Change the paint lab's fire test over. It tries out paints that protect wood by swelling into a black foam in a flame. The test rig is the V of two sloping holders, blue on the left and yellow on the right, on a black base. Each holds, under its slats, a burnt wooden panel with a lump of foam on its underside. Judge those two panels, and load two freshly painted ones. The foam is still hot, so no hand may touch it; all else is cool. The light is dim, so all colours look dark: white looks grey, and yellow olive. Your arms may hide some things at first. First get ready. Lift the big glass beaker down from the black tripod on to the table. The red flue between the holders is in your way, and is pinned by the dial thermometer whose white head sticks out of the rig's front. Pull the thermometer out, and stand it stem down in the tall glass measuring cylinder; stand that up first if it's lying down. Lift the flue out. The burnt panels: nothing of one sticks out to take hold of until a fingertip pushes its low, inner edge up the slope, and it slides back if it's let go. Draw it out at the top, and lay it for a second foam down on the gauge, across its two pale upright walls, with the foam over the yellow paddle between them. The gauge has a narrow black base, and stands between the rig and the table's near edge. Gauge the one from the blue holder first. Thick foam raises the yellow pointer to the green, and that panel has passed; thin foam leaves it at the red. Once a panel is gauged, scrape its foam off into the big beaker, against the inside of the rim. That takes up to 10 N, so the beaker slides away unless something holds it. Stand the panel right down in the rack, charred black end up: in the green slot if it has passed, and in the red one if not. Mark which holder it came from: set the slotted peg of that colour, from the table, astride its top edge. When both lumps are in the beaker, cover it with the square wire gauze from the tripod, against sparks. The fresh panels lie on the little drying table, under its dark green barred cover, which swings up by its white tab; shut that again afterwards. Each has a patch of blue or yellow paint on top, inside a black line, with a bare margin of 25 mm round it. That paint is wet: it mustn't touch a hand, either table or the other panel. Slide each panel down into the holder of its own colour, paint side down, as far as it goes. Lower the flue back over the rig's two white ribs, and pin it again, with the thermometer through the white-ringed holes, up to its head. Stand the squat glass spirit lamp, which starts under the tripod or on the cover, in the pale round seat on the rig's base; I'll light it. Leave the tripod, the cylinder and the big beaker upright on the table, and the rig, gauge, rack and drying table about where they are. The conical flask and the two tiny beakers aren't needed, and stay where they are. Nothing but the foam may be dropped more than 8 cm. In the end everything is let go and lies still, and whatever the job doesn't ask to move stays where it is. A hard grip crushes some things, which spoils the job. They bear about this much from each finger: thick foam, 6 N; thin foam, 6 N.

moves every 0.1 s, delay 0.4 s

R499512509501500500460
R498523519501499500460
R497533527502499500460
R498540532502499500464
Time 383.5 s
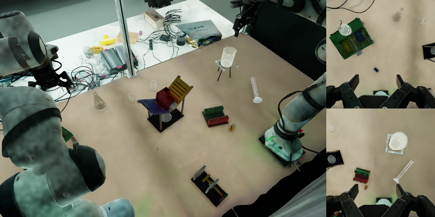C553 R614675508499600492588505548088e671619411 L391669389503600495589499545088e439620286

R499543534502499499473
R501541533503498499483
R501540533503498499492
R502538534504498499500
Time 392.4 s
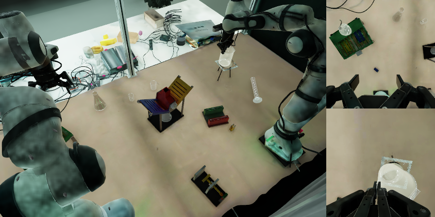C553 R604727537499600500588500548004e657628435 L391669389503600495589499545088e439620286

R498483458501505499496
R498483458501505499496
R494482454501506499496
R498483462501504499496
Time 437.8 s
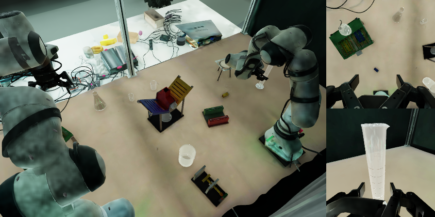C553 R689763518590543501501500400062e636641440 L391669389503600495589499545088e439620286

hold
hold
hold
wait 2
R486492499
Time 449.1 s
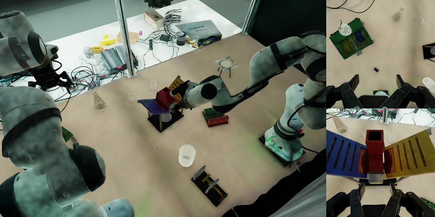C553 R520737429466583545578498563062e644625402 L391669389503600495589499545088e439620286

R490506505500499503500
R490506505500499503500
R492506505501499503500
R494505503
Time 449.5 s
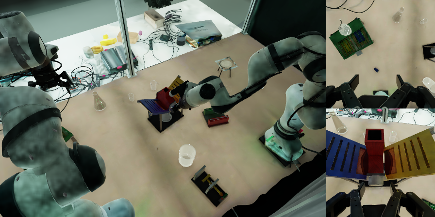C553 R519739430466583544578498563062e643626402 L391669389503600495589499545088e439620286

R497503501
R499500500500500500460
R500498499500500500460
R500497499500500500460
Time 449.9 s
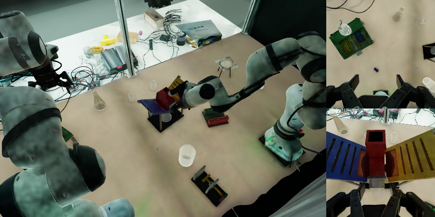C553 R517740431464582544577499564062e641626402 L391669389503600495589499545088e439620286

R501498499500500500460
R502499499500500500460
R502499499500500500463
R502499499500500500463
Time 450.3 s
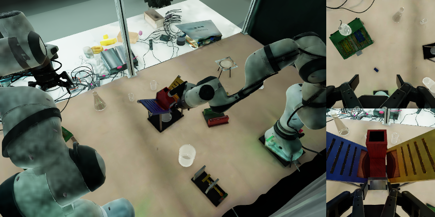C553 R516741432463582545577500564044e640627402 L391669389503600495589499545088e439620286

R502499499500500500463
R502499499
R502499499
R502499499
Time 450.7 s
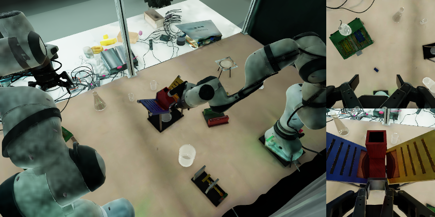C553 R516740432463582545577500564036e640627402 L391669389503600495589499545088e439620286

R502499499
R502499499
R502499499
R502499499
R502499499
R502499499
R502499499
R502500499
R502500499
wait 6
R510500489
R519500478
R518500479
R524500473
R527499469
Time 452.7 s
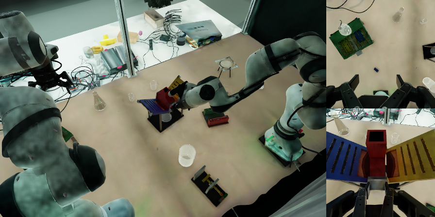C553 R517740431463582545577500564036e641626402 L391669389503600495589499545088e439620286

R522499476
R525498473
R527498471
R521498478
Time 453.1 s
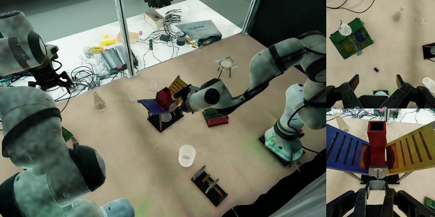C553 R521741425463582544577500564036e645625402 L391669389503600495589499545088e439620286

R523497475
R526497472
R520497479
R523496476
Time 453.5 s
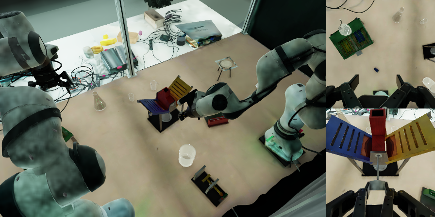C553 R528741416463582544577500564036e650623401 L391669389503600495589499545088e439620286

R525496474
R520496480
R523496477
R525496475
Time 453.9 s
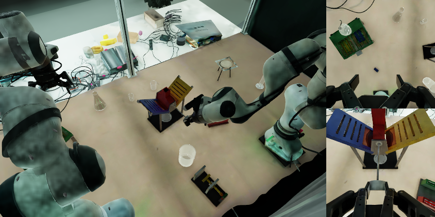C553 R535741408463582544577500564036e654621400 L391669389503600495589499545088e439620286

R520497482
R513496489
R506496498
R513492511498500497490
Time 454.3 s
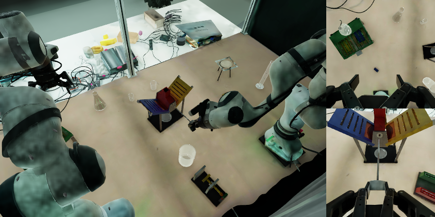C553 R541741401463582544577500564036e659620400 L391669389503600495589499545088e439620286

R522489521496500494490
R532486530494499491490
R527486525494499493490
R529485526493498492490
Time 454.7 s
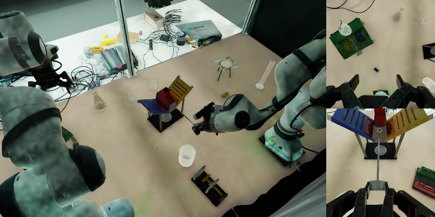C553 R545741396463582544576500565036e663620400 L391669389503600495589499545088e439620286

R532485525492498492490
R536485528492498490490
R528487522493498492490
R530486523493498492490
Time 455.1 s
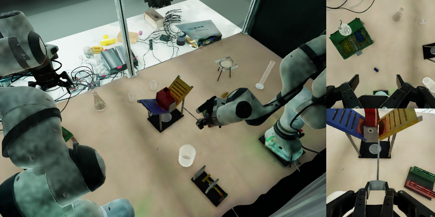C553 R552738403467585541576498565036e670619403 L391669389503600495589499545088e439620286

R532485524492497492490e539504510
R535484527491497491490e542506511
R527486521493498493490
R528485522492498493490
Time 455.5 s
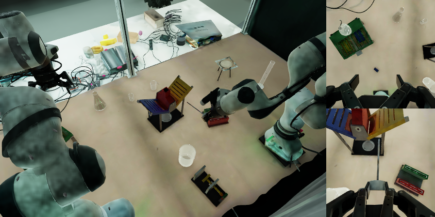C553 R560735410473590535575497566036e680619407 L391669389503600495589499545088e439620286

R530485523492497492490
R534484527490497491490
R525486521492497494490
R526485521491497494490
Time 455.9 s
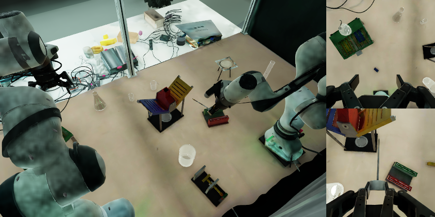C553 R569732417480593530574495567036e690620410 L391669389503600495589499545088e439620286

R529485521491497493490
R533483525490497491490
R524485519491498494490
R524483521491498494490
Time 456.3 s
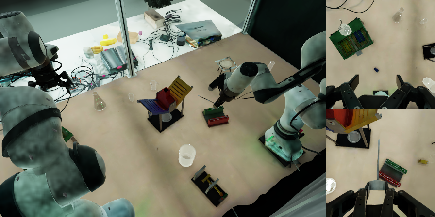C553 R578729425486596525572493569036e698622414 L391669389503600495589499545088e439620286

R525481523490498494490
R529479527490498492490
R520481522491498494490e510504496
R520479523491498494490e508502494
